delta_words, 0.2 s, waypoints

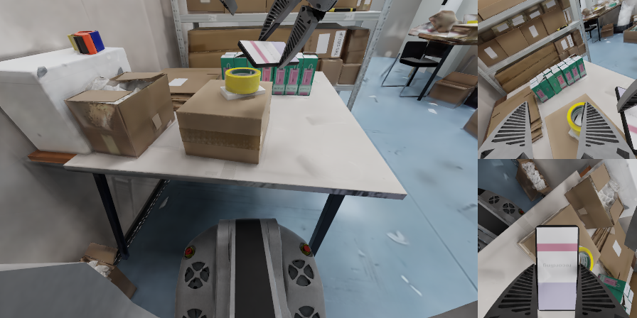R 80 87 519, -41 84 35, -49 -52 69, 75. L -57 -13 592, 29 47 83, 78 39 -49, 101. Base. Camera 1162, -1 63 78, 100 2 0

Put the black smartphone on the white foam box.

R right 0 tipaway 0 close 41 L right 49 down 28 near 61 cw 9 tipleft 5 open 2
